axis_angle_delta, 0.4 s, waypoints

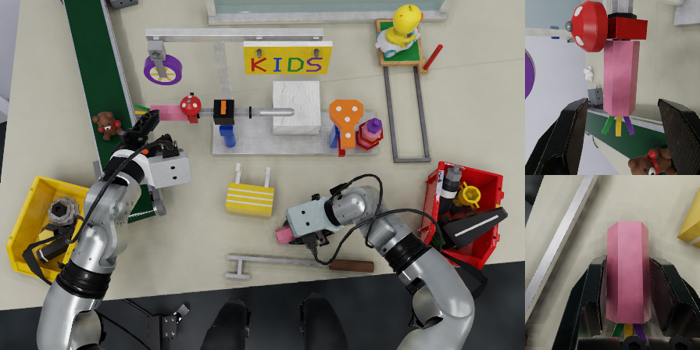R 262 -42 12, -21 67 -71, 95 31 1, 29. L 413 179 169, 84 -26 -48, -49 0 -87, 49. Camera 138 14 821, 28 0 -96, -2 -100 0

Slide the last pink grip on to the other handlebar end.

right position: 0.4 -0.9 2.9; rotation: -0.59 -0.70 0.40 1.5; gripper: 1.8
left position: 0.0 0.0 0.0
